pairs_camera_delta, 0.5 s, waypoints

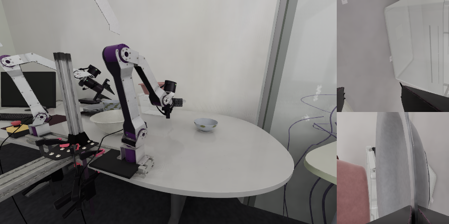R 1 -46 825, 4 1 100, 0 100 -1, 3. L -394 -109 952, 53 43 73, 41 -88 22, 39. Camera 348, 0 -96 -27

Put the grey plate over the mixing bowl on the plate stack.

R: position x=-58 y=-7 z=+22 rotation rx=-0.4 ry=-21.4 rz=-5.2 grip=-3 | L: position x=+63 y=+2 z=-56 rotation rx=+6.1 ry=+9.0 rz=-4.0 grip=+1
